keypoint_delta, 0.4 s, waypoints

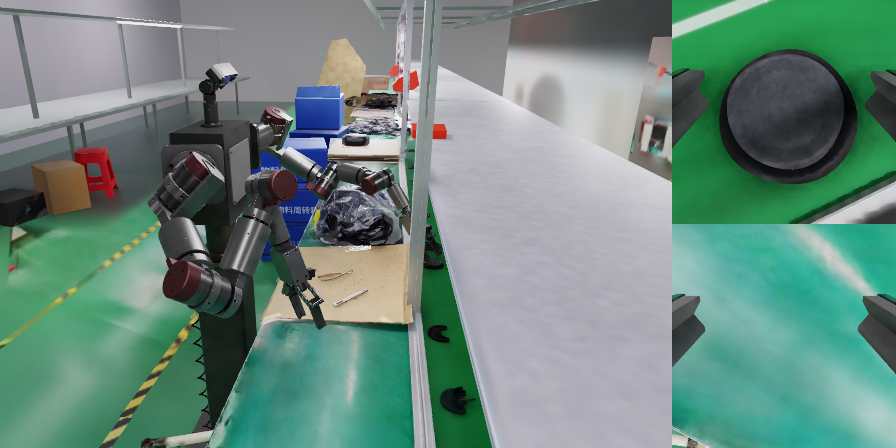R -57 628 1034, 32 95 -4, 53 -21 -83, 82. L 357 735 1635, 50 81 -31, -51 -1 -86, 82. Camera 754, 0 34 94, 100 0 0

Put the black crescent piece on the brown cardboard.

R500500500500500500500500500 L489462505499500496503500504
